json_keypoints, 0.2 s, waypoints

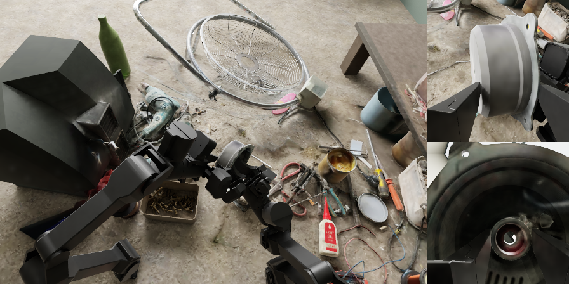R 263 -58 267, 71 62 34, 69 -50 -53, 32. L 228 -30 307, 42 -70 -58, -72 -64 26, 48. Camera -85 -18 898, 54 2 -84, 7 -100 3
{"right": {"points": [178.2, -132.4, 227.0, 245.7, -45.1, 280.8, 281.2, -71.2, 253.6]}, "left": {"points": [177.9, 54.1, 376.2, 203.9, -51.8, 315.6, 252.8, -8.0, 298.2]}}

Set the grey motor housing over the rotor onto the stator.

{"right": {"points": [177.8, -132.9, 226.2, 241.6, -42.8, 283.1, 285.3, -75.1, 249.3]}, "left": {"points": [177.1, 53.3, 377.4, 218.7, -38.5, 311.1, 236.3, -22.8, 304.9]}}
